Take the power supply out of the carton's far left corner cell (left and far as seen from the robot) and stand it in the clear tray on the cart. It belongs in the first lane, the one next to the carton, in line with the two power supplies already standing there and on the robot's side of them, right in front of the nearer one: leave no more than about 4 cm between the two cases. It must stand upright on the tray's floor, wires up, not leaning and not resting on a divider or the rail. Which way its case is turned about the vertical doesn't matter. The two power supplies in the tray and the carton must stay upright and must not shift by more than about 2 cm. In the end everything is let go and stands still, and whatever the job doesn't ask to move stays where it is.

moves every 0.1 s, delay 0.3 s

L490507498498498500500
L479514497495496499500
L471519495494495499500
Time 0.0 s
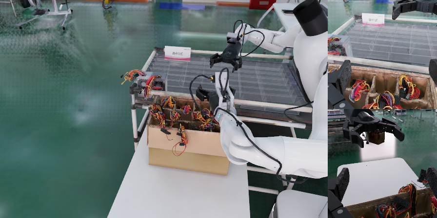C536 R563637505458511410409496542096e657632589 L550637483499511599600495501096e599623364

L469520495493495500500
L471520495493495499500
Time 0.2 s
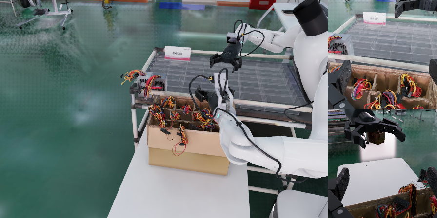C536 R563637505458511410409496542096e657632589 L546640482497515599600494504096e598622365

L471519495494494500494
L470521495493494500494
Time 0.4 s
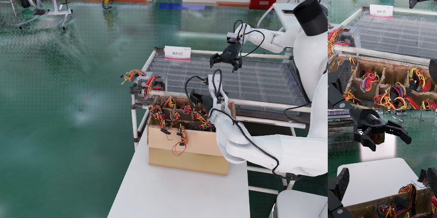C536 R563637505458511410409496542096e657632589 L540644481493519598600494508096e595622366

L469522495493494499495
L468520495493494499500
